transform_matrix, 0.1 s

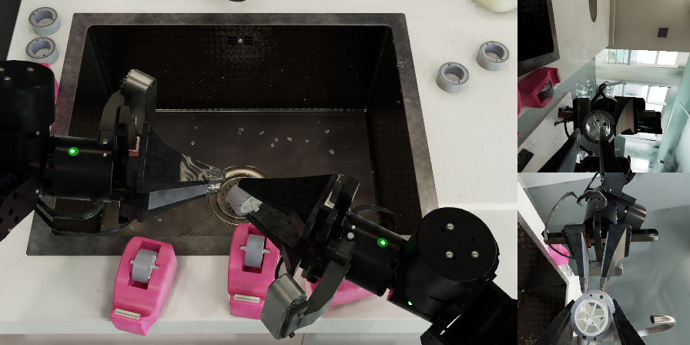R 256 -10 175, 49 87 5, 8 -11 99, 34. L 274 34 175, -4 -99 -16, 1 -16 99, 19. Camera -22 -2 686, 51 -2 -86, -3 -100 1
right matrix: -0.867 0.083 0.491 0.256 0.481 -0.109 0.870 -0.010 0.126 0.990 0.055 0.175; gripper: 0.034
left matrix: 0.999 0.007 -0.037 0.274 -0.036 -0.159 -0.987 0.034 -0.012 0.987 -0.158 0.175; gripper: 0.019

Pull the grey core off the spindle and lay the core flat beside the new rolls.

right matrix: -0.867 0.084 0.491 0.256 0.481 -0.109 0.870 -0.010 0.127 0.990 0.055 0.175; gripper: 0.023
left matrix: 0.994 0.087 -0.058 0.275 -0.047 -0.132 -0.990 0.034 -0.094 0.987 -0.127 0.176; gripper: 0.018
